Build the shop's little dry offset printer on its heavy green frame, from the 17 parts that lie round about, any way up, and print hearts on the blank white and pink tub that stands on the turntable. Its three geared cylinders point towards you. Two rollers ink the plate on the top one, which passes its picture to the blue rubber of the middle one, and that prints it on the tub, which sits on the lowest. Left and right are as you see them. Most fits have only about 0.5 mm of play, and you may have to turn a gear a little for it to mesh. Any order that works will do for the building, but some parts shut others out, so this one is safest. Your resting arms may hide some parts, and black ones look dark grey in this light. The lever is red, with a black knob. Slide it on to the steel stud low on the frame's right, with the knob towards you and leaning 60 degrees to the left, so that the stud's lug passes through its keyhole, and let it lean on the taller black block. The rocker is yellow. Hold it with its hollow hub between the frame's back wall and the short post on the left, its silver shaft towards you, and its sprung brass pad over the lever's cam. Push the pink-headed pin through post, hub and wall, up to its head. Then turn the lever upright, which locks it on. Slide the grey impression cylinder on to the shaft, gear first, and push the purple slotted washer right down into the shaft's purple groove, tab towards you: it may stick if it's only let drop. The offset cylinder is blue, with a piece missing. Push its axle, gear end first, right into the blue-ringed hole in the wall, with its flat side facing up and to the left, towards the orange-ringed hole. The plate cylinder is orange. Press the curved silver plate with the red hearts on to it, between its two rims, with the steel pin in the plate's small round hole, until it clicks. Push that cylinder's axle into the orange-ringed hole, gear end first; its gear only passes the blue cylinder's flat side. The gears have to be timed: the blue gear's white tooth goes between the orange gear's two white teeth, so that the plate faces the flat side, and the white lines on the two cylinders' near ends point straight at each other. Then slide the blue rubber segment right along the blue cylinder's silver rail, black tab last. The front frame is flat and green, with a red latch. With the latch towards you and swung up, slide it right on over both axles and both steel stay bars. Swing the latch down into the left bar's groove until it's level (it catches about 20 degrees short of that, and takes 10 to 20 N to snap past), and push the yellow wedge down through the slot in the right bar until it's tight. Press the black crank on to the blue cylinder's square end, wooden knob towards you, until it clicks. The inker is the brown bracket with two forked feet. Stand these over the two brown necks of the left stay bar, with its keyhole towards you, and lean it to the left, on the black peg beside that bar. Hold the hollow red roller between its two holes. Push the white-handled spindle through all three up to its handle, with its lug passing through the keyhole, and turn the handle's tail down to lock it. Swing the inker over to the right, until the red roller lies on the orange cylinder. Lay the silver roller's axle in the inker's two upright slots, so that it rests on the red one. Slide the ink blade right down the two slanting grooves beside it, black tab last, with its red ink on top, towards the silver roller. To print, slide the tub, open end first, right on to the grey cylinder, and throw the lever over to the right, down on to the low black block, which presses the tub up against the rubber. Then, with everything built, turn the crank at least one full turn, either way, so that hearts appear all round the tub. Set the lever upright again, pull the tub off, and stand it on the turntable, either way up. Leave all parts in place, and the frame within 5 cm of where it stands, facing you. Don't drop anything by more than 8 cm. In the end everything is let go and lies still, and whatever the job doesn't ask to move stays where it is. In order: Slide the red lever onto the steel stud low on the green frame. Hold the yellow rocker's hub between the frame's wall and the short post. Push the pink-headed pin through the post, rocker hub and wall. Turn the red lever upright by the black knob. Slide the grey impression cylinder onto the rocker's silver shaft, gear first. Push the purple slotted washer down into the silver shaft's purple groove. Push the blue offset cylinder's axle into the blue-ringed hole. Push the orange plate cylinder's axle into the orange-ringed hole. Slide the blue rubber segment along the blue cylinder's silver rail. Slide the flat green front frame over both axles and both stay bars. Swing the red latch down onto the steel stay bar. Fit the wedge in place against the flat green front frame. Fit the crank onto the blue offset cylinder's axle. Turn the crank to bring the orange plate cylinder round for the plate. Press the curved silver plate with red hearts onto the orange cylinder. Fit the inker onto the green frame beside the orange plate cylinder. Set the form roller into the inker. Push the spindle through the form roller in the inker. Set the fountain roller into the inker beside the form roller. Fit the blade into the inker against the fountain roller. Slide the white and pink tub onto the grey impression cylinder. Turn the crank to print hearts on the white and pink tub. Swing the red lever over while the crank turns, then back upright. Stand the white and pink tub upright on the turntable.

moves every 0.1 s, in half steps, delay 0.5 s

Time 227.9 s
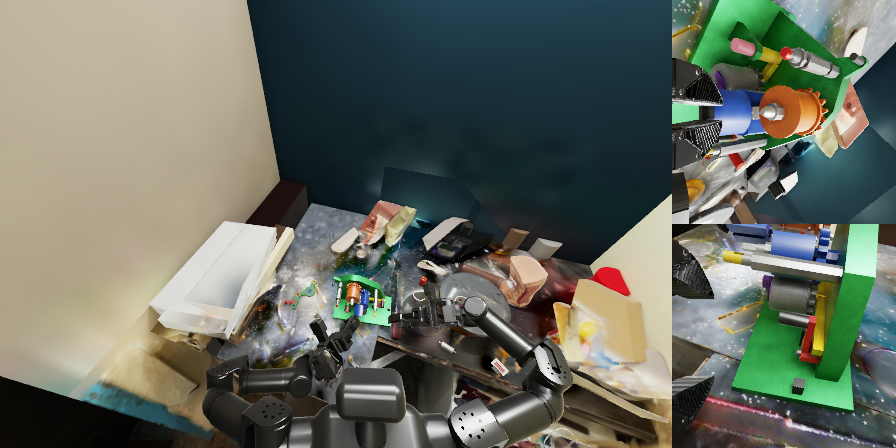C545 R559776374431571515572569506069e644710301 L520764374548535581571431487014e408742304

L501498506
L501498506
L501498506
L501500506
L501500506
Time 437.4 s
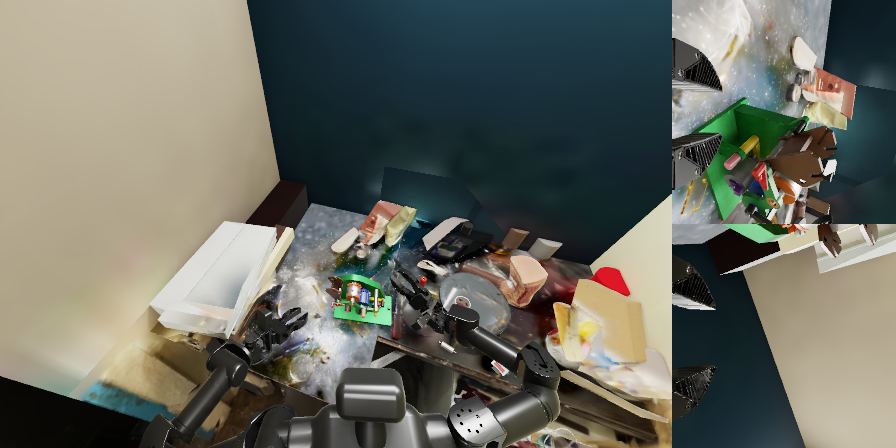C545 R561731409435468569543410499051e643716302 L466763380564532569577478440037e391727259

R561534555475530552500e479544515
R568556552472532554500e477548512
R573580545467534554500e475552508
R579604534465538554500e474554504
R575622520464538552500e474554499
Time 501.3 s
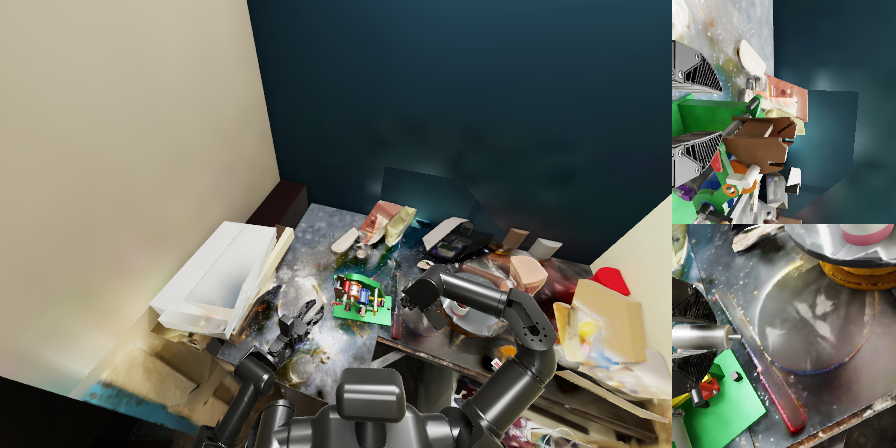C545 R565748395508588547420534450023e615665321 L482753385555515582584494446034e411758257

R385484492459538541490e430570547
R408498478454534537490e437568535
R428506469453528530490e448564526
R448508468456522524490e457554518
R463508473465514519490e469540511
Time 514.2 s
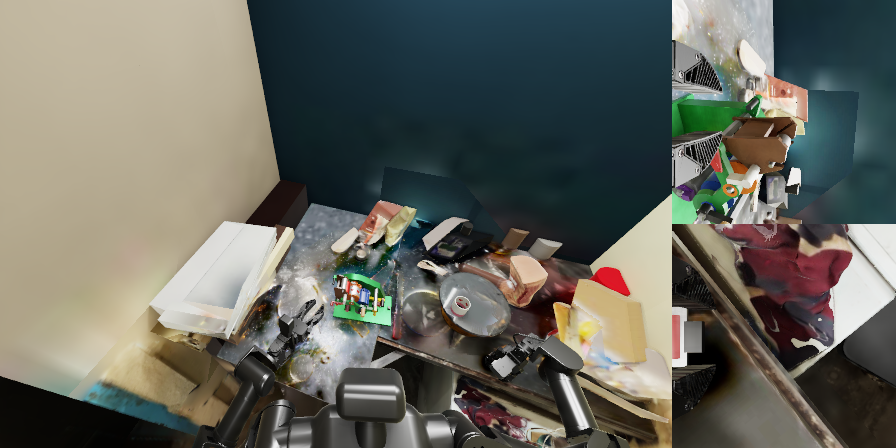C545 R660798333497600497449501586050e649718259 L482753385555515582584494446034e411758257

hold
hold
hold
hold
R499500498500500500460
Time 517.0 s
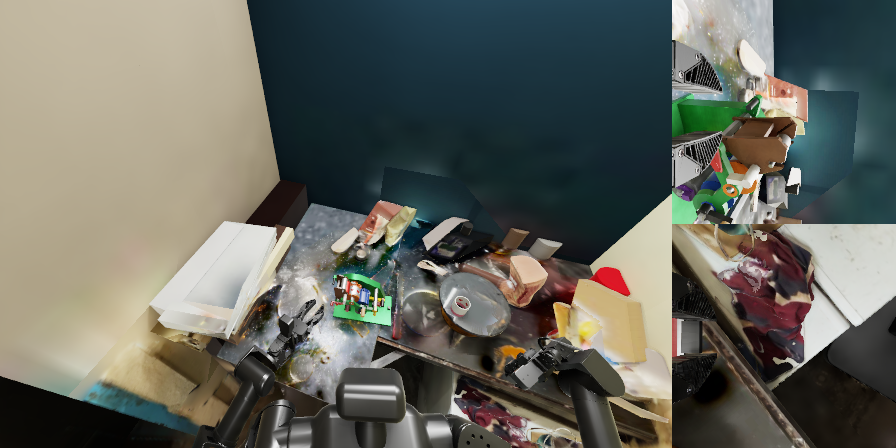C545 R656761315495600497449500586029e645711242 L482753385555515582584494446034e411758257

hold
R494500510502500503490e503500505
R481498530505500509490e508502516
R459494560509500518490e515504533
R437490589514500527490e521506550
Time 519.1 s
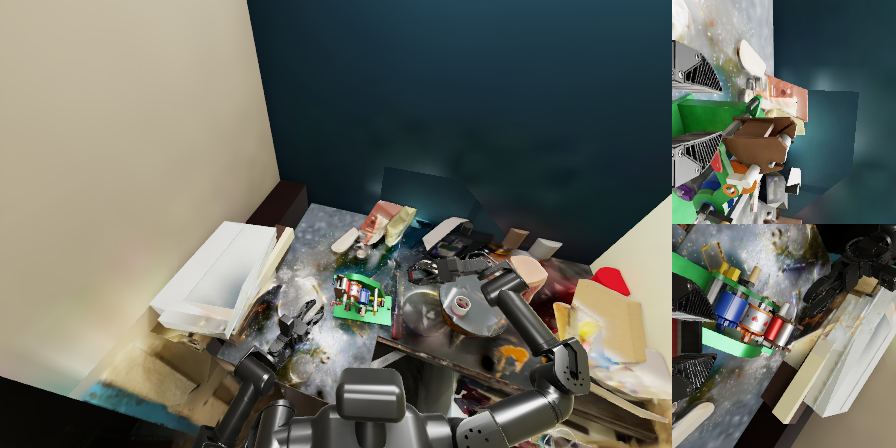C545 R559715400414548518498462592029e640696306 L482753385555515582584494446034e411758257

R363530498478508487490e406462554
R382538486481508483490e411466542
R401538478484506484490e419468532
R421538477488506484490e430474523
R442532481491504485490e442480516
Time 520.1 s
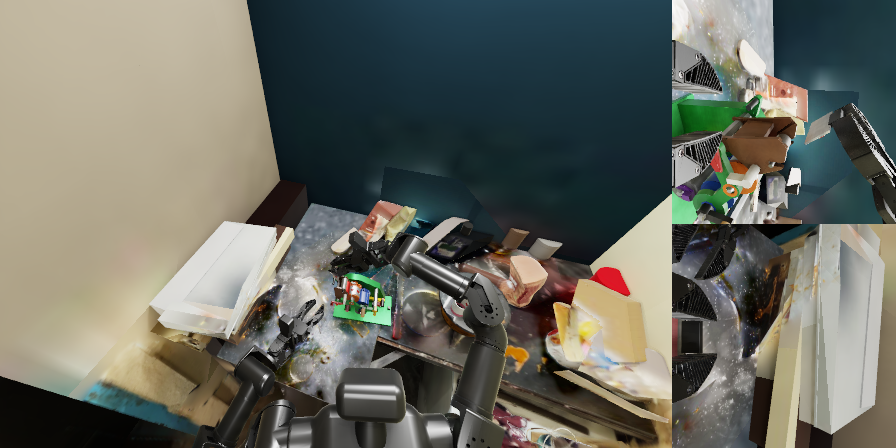C545 R491724405423562512516500599029e601679337 L482753385555515582584494446034e411758257

hold
hold
R501500502504502502490
R502500499
R504502495
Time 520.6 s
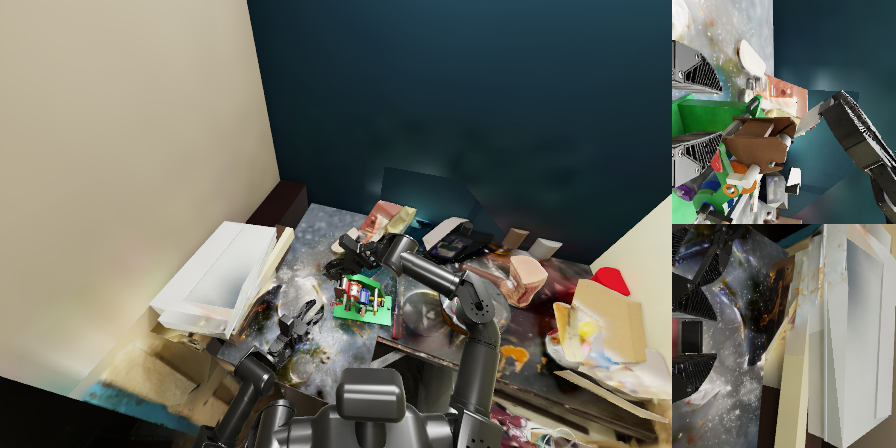C545 R488726404424564512517501599029e596678338 L482753385555515582584494446034e411758257

R503504498
R506506499
R506508499
R506508499
R506510499
R507510500
R507508500
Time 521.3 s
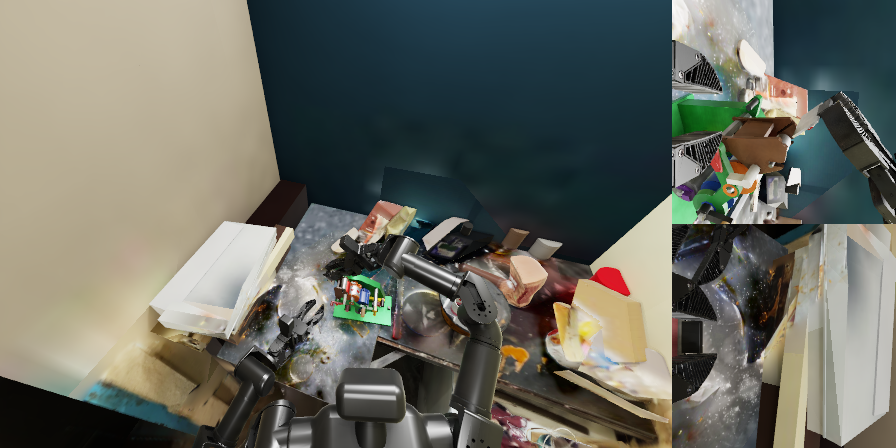C545 R489726404424564514518500598029e598678338 L482753385555515582584494446034e411758257

R506506499
R506506499
R504506500
R504508500
R504508500
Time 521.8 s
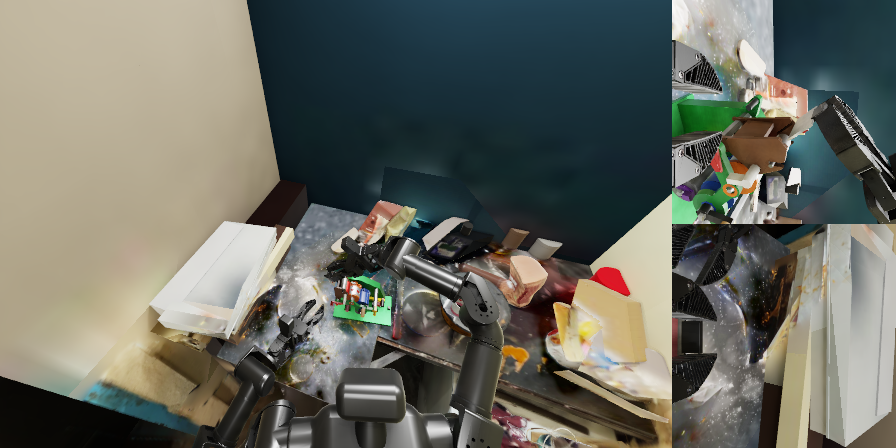C545 R490728404424564514518500598029e599679338 L482753385555515582584494446034e411758257

R507508500
R507506500
R506508499
R506510499
R509510499
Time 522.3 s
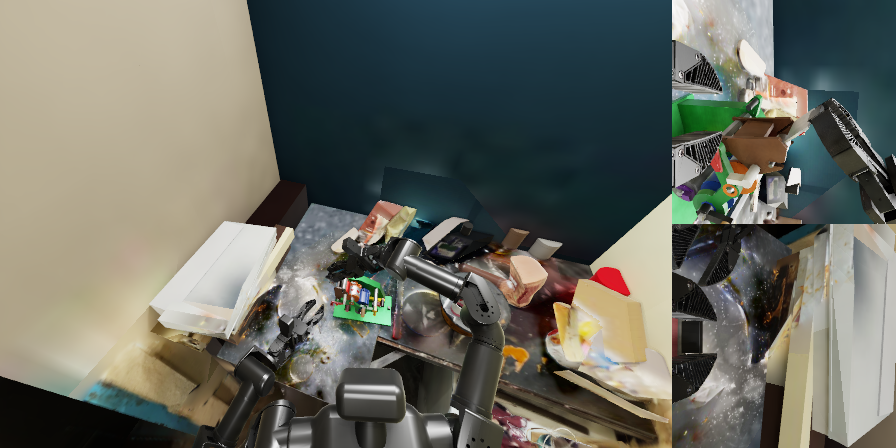C545 R491729403424564514518500598029e600679338 L482753385555515582584494446034e411758257

R509510499
R509510499
R509510499
R509510499
R507510500
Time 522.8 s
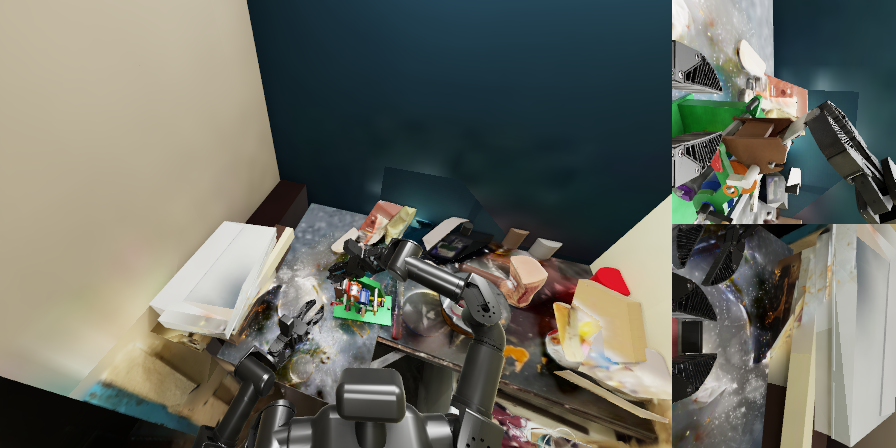C545 R492730403424563514517500598029e601680337 L482753385555515582584494446034e411758257

R507510500
R509510499
R509508499
R507510500
R507510500
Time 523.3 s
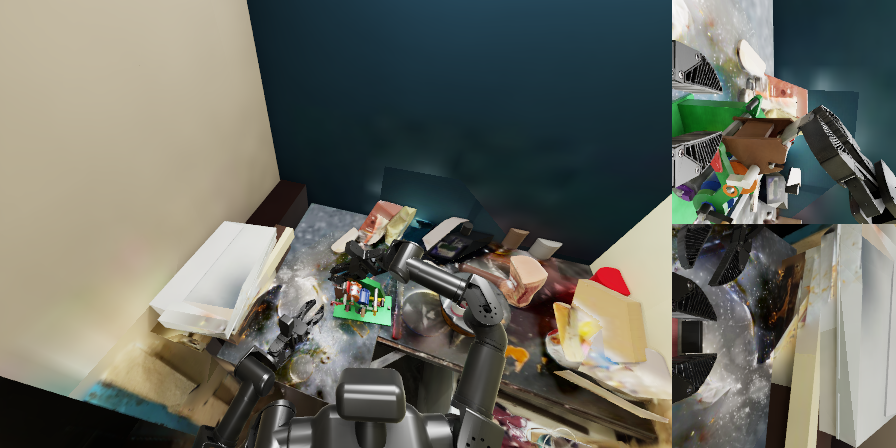C545 R493732403424563514517500598029e603681337 L482753385555515582584494446034e411758257

R506508499
R506506499
R504506500
R507508500
R507506500
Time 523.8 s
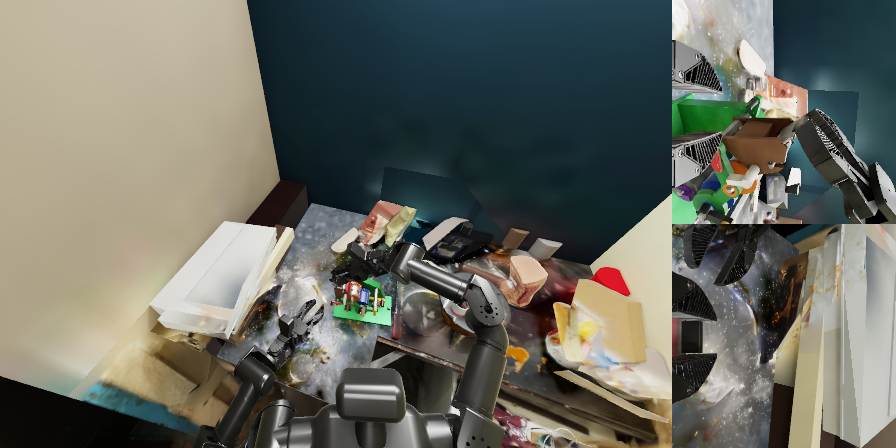C545 R495734403424563514517500598029e604682337 L482753385555515582584494446034e411758257

R506508499
R506506499
R504506500
R503504501
R503504501
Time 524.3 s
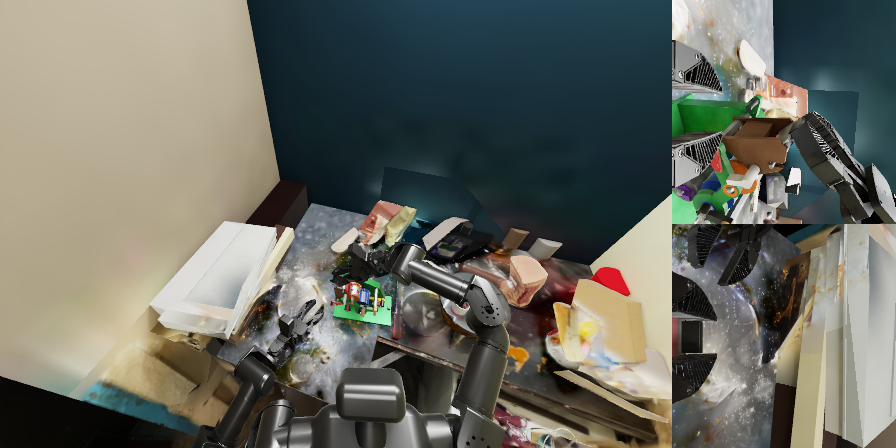C545 R496735403424563514518500598029e605682337 L482753385555515582584494446034e411758257

R503504501
R503504501
R503504501
R503502501
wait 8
R502502499500500500522
R502502499501500502522
R500502500501500502519
R496498498498498501508
R495498496
R496498498
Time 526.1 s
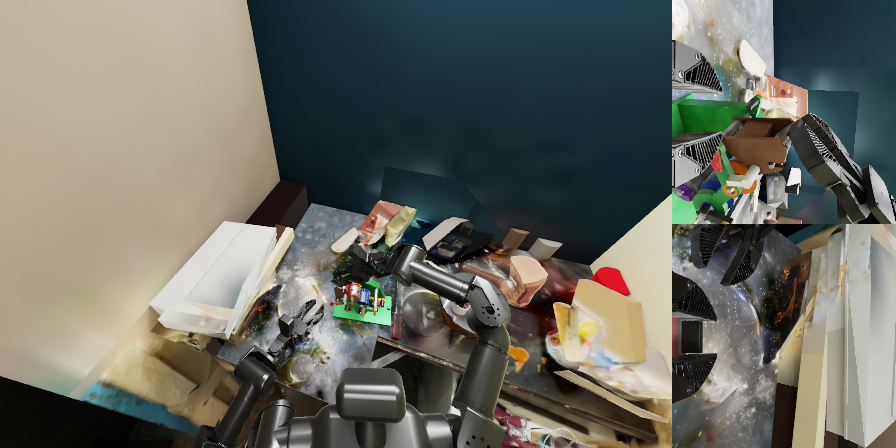C545 R496736403424563514517500598030e606683337 L482753385555515582584494446034e411758257

R496498498
R495498499
R495498499
R496498498
R496498498
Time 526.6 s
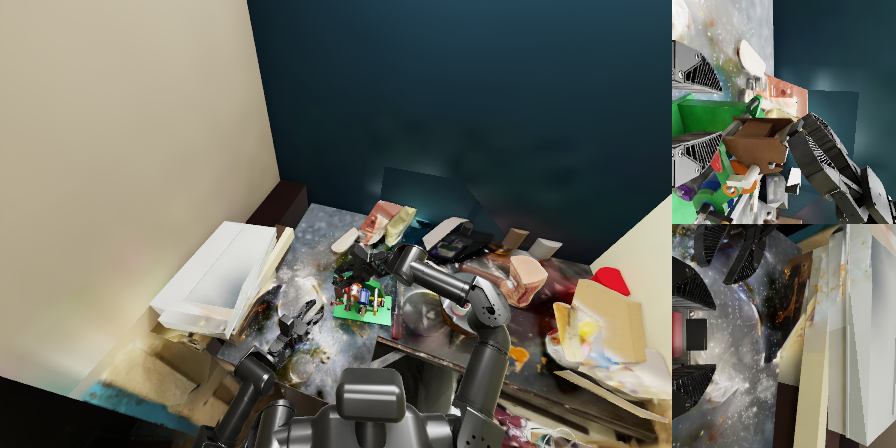C545 R497736403424563513517500598049e606683336 L482753385555515582584494446034e411758257

R495498496
R496498498
R496498498
R496498498
R496498498
R496498498
R496498498
R496498498
R496498498
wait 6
R507494500
R515488498
R522482498
R525478499
R518484499503502501533
R512488500503502501533
R504492500500500500525
R504494502500500500510
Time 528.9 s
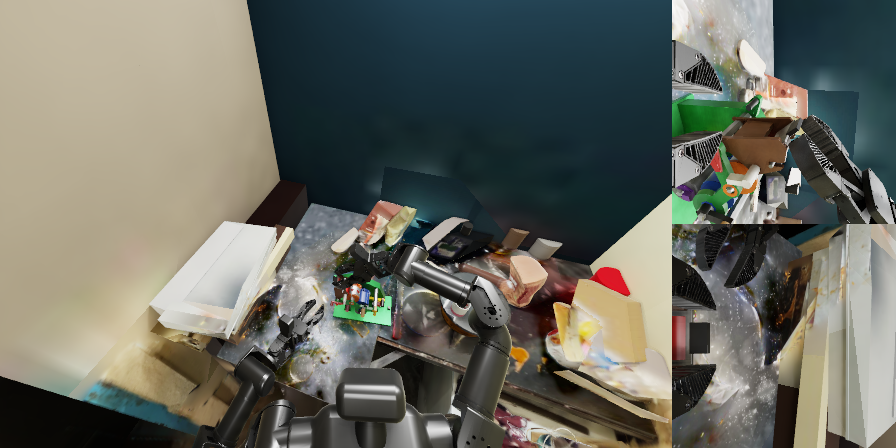C545 R499735402423563513517501599049e607683336 L482753385555515582584494446034e411758257

R502496503
R501496502
R501496502
R501496502
hold
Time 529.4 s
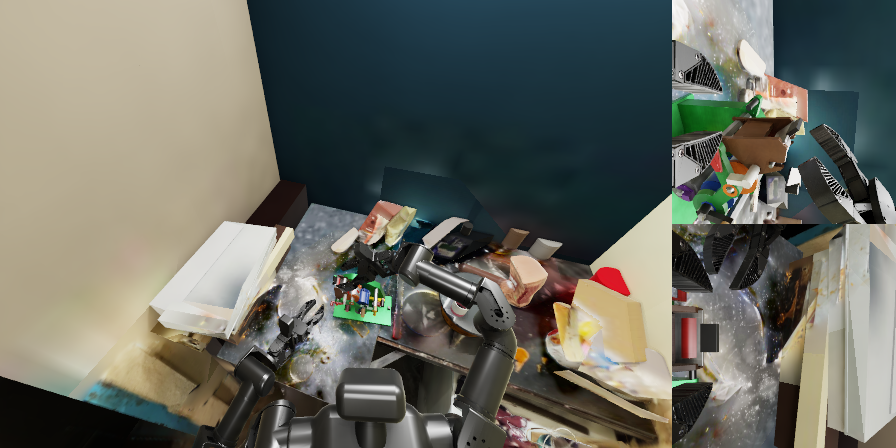C545 R501733402424563514517500598082e609682334 L482753385555515582584494446034e411758257

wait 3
R519504508500504496500e504496495
R570516528499516487500e519482484
R646528553496532474500e536466467
R721534561493548465500e551456449
R776526552491560461500e561452431
R814518522489568462500e569456417
R823514479483570468500e571466409
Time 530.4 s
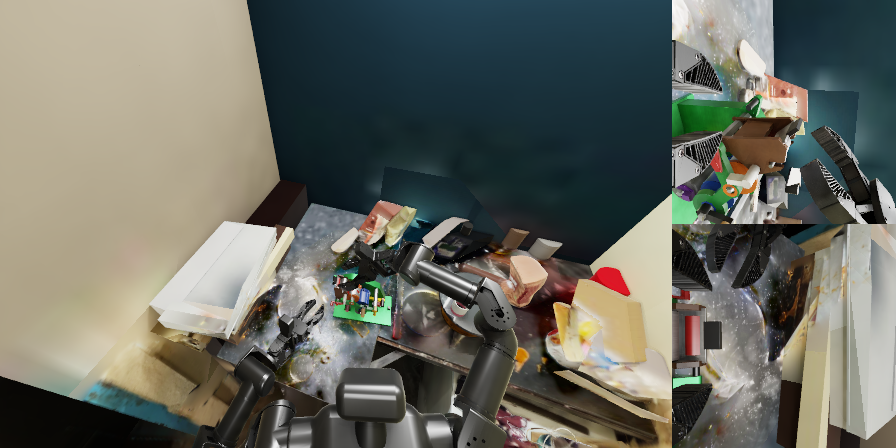C545 R507733404427566517522499598082e612679331 L482753385555515582584494446034e411758257

R808516435477568474500e567480406
R771522403475564482500e561494410
R717526384475556489500e553504417
R662532385476544495500e543512432
R607528406480532498500e531514451
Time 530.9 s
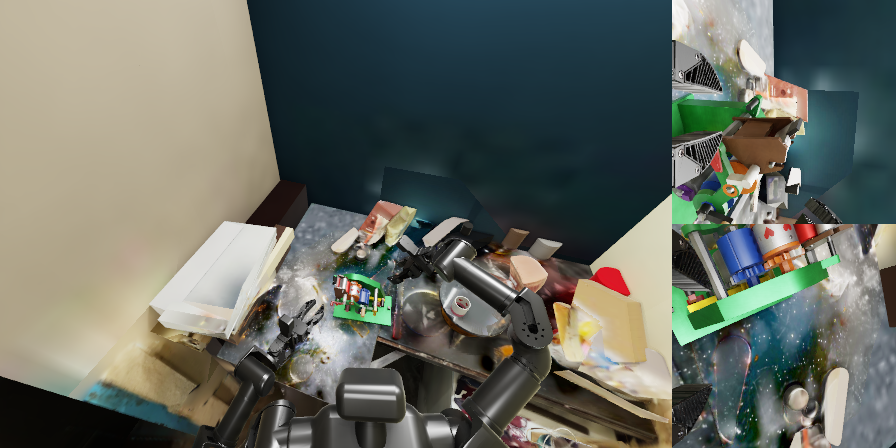C545 R577741411467587536568495574082e625671316 L482753385555515582584494446034e411758257

R557520440488518500500e518512471
R519508477496506500500e508504486
R503502493
hold
hold
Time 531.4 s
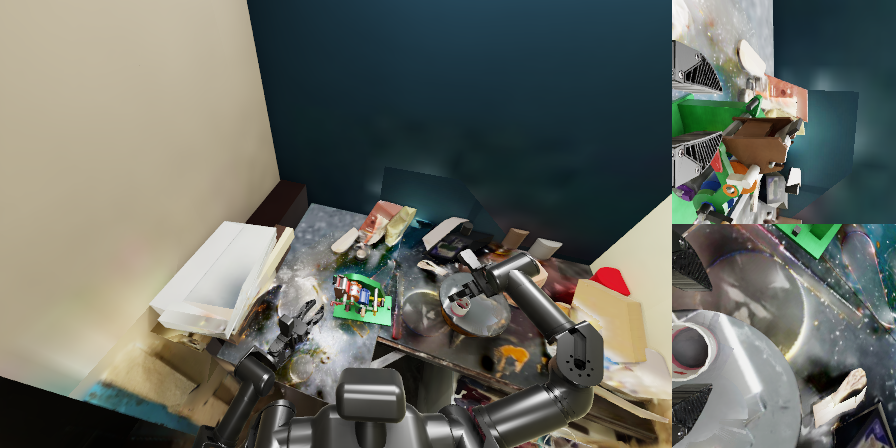C545 R628748385491597525593499537082e638670298 L482753385555515582584494446034e411758257

hold
R498514504
R497524507
R498524504
R499526503
R499528505
R498530504
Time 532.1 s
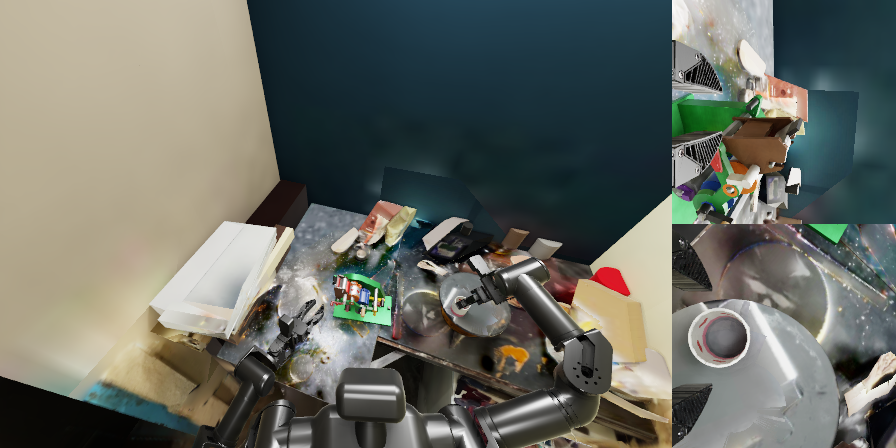C545 R630749382492597523594500534082e639672296 L482753385555515582584494446034e411758257

R498528504
R498526504e496496505
R499518503e495494503
R504514500
R501514502
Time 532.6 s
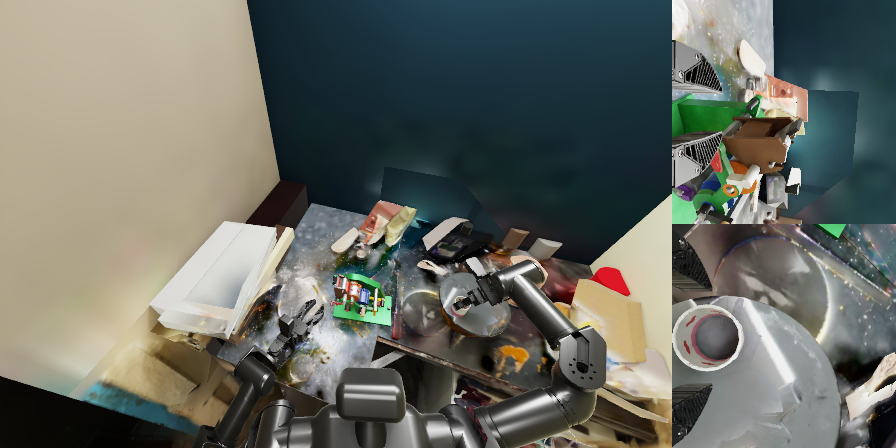C545 R630755384492597523594500535082e639673297 L482753385555515582584494446034e411758257

R501518502
R498518501
R500518500
R501516502
R501514502
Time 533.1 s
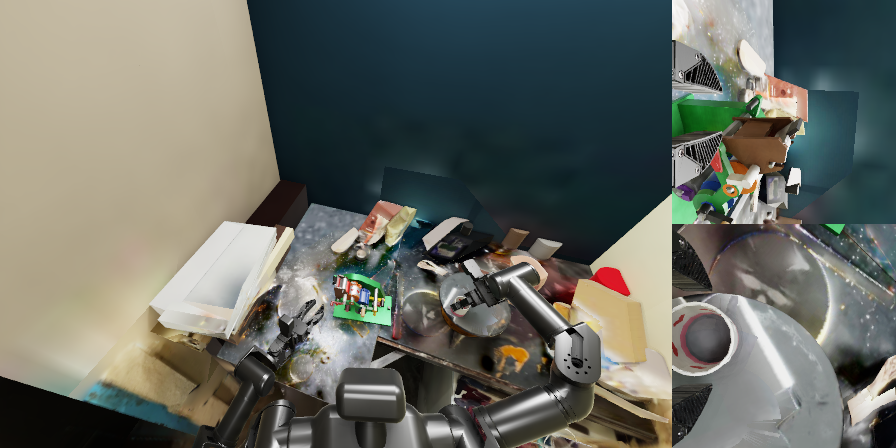C545 R630759385492597524594500535082e639673298 L482753385555515582584494446034e411758257

R501512502
R501512502
R501512502
R500510500
R500510500
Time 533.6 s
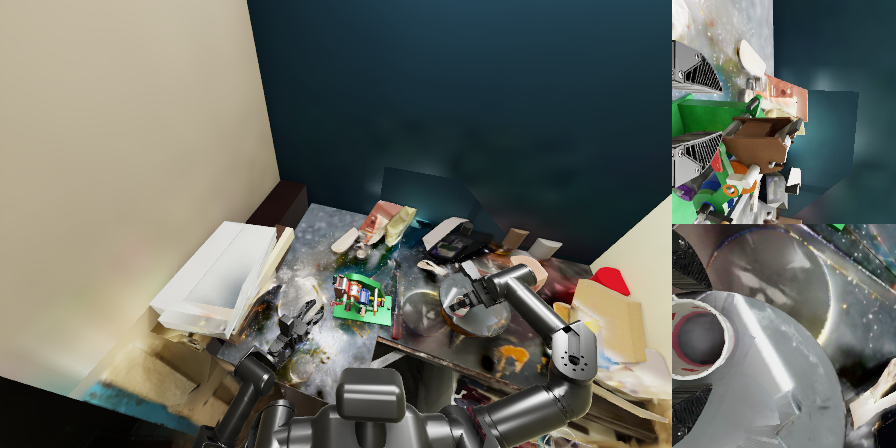C545 R629763386492597523594500535082e639674299 L482753385555515582584494446034e411758257

R499512503
R499512503
R501512502
R501510502
R501508502
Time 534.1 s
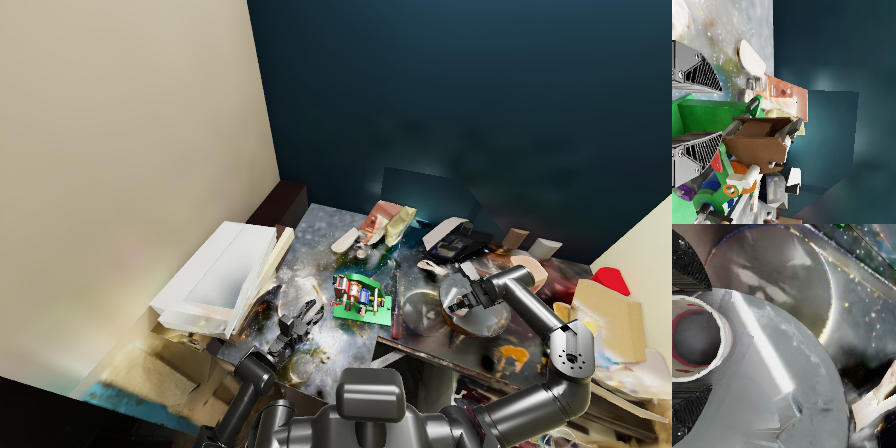C545 R629765386492597523594500535082e639675300 L482753385555515582584494446034e411758257

hold
hold
hold
hold
R500500500500500500460
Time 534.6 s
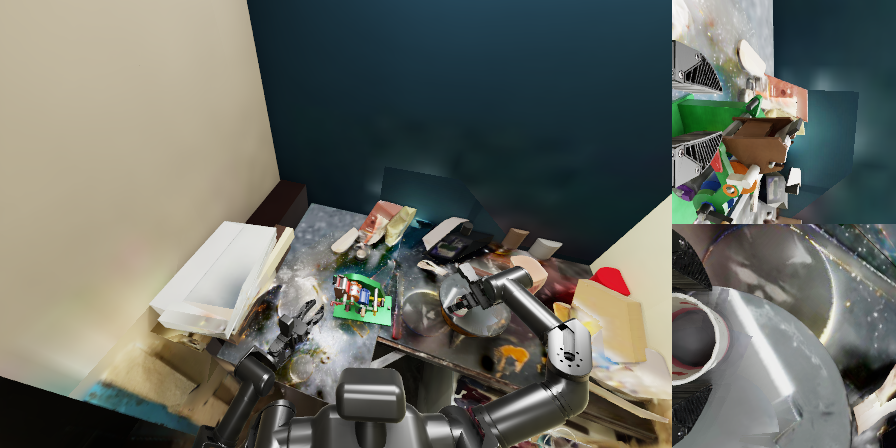C545 R629767387492597523594500535082e639676301 L482753385555515582584494446034e411758257

R500500500500500500460
R500500500500500500460
R500500500500500500460
R500500500500500500460
R500500500500500500460
hold
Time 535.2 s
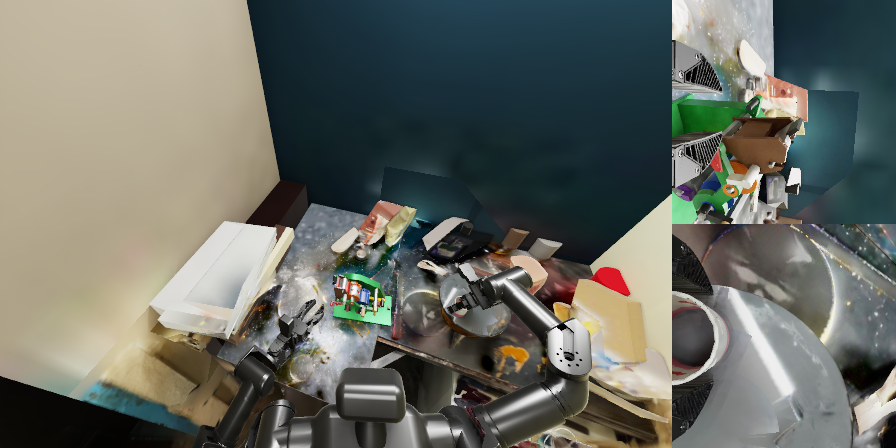C545 R629767387492597523594500534061e639676301 L482753385555515582584494446034e411758257

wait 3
R500482500
R500464500
R499438503
R499422503
R501446506
R501480506
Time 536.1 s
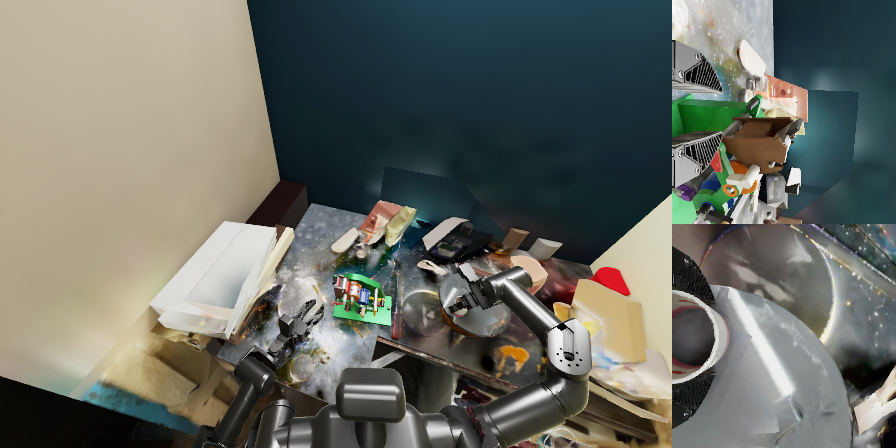C545 R629767386492597523594500534061e638675301 L482753385555515582584494446034e411758257

hold
hold
R471510494496496509490e500504504
R394528482490486529490e499514517
R300542458479474554490e496528533
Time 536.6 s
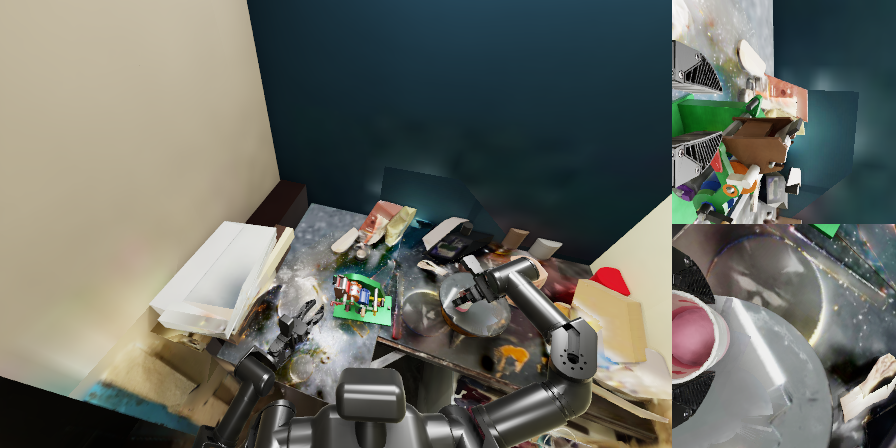C545 R629755387492597523594500535061e637671301 L482753385555515582584494446034e411758257

R235534423469466572490e496540544
R216506395461464584490e495550547
R234468379459466587490e495556543
R283440383461472579490e497554534
R346432406468480563490e498546524
R414450442480488540490e501530513
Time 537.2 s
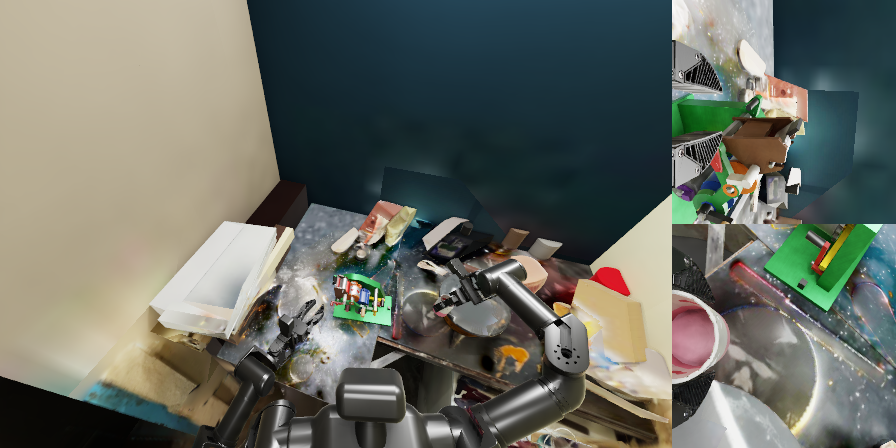C545 R592760378455589506581537546061e636675305 L482753385555515582584494446034e411758257

R470480476491496517490e502514503
R494496494
hold
hold
hold
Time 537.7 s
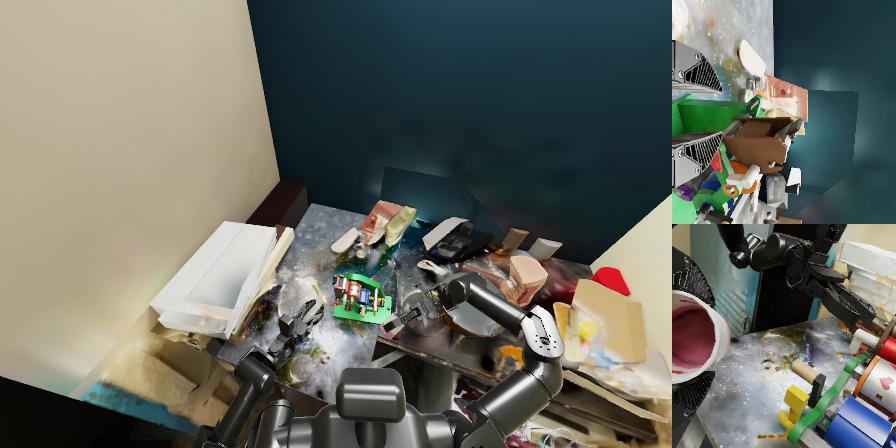C545 R543747353414543471530587539061e635686313 L482753385555515582584494446034e411758257

L501480502500500500540
L501460502500500500540
L499462503503500501539
L498484501503500501521
L500498500500500500510
hold
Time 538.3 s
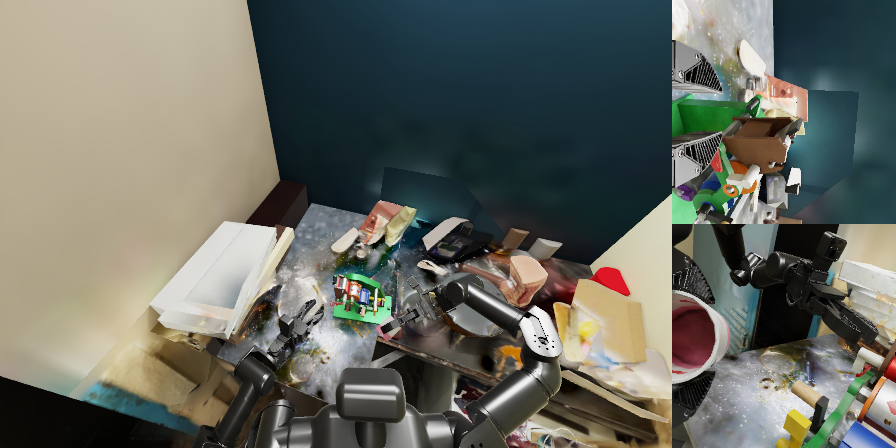C545 R542746353414541470528588538061e635687314 L482753385555516582584493446044e411758257

hold
hold
hold
L515498494499504498500e499500503
L557498478499514494500e497498511
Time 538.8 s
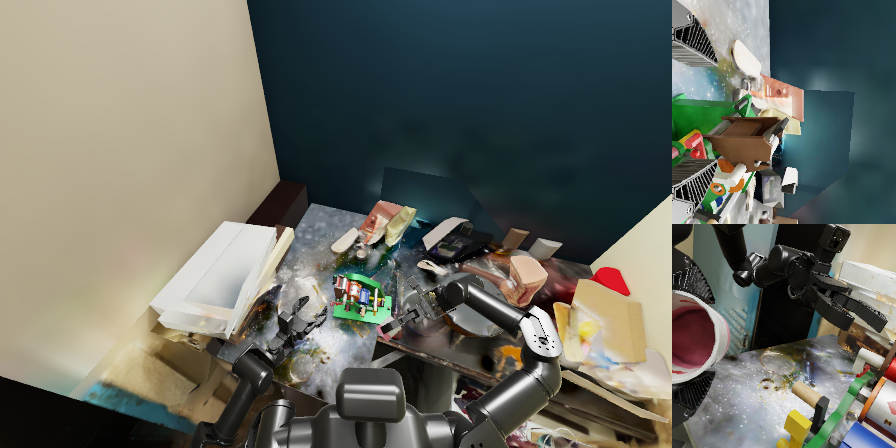C545 R542746353414541470528588538061e635687314 L482748385555515582584494446082e410758260

L607496453500528488500e492494519
L644496426497538483500e489492525
L658498401493544481500e488490531
L650498385491546477500e487488529
L628500379488542479500e487488524
L601504388487536482500e489488521
L574500409489528486500e491490517
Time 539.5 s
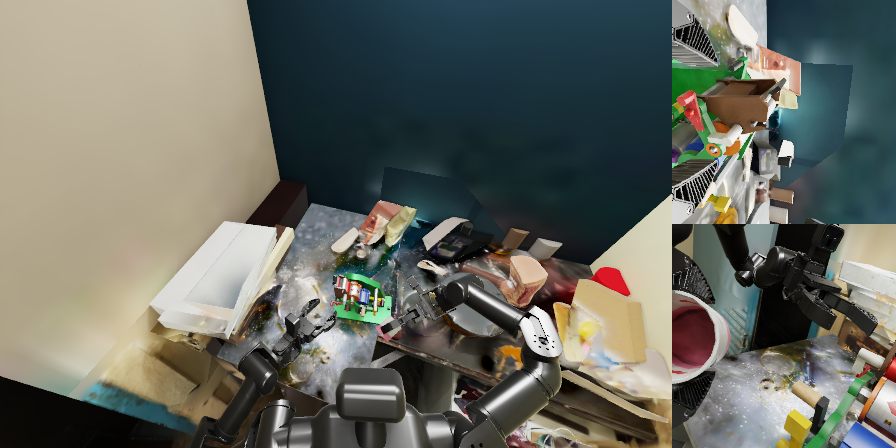C545 R542746353414541470528588538061e635687314 L501747376569511572573487433083e409757263

L541502443492516491500e494494510
L516498476498506497500e498496504
L505500492
hold
hold
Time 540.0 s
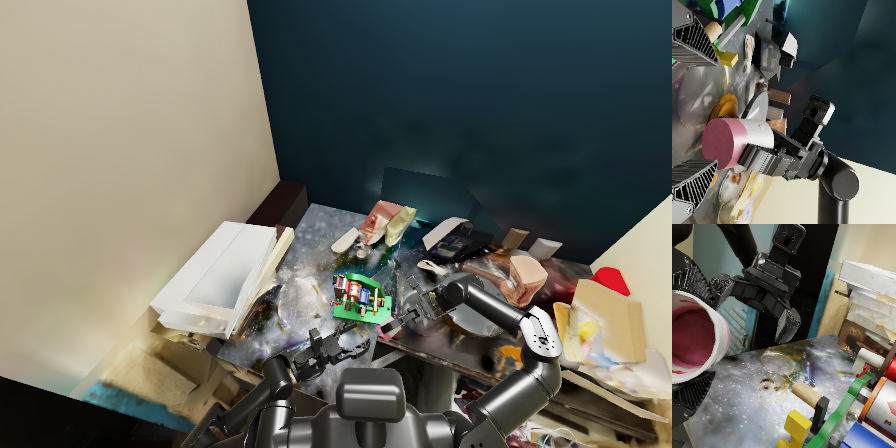C545 R542746353414541470528588538061e635687314 L529747351588503546545471416083e406754268

hold
L512502504
L522502510
L524500513
L522502513
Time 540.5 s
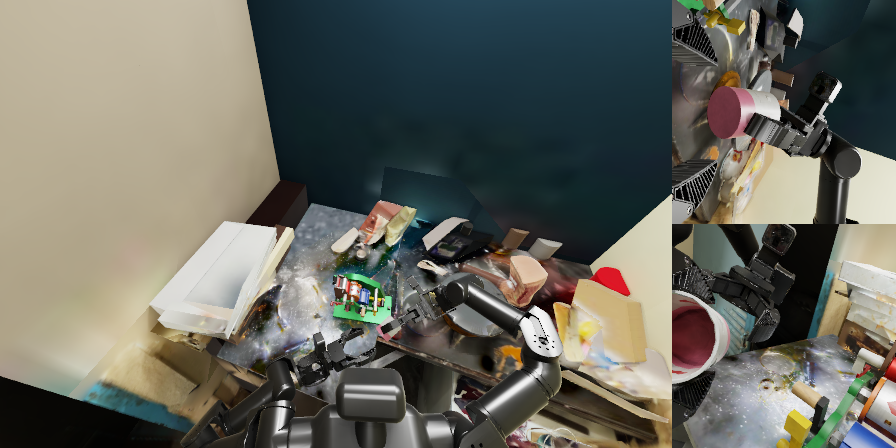C545 R542746353414541470528588538061e635687314 L532746346591502542540468414083e406754270

L513500506
L513500506
L514500508
L515502510
L515502510
L514502508
